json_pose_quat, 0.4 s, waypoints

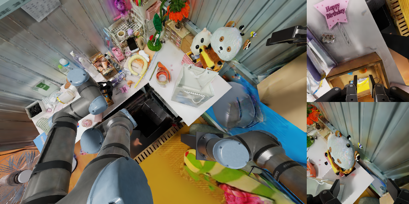R 371 -366 403, 48 1 -88, 0 -100 0, 87. L 242 375 25, -4 13 -99, -96 -26 0, 25. Camera 75 -2 735, 23 7 -97, 8 -100 -6
{"right": {"position": [0.371, -0.366, 0.403], "rotation": [0.003, -0.969, -0.001, -0.247], "gripper": 0.087}, "left": {"position": [0.242, 0.375, 0.025], "rotation": [0.041, -0.793, 0.606, 0.054], "gripper": 0.025}}

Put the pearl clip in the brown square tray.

{"left": {"position": [0.270, 0.348, 0.065], "rotation": [0.075, -0.929, 0.363, -0.008]}}
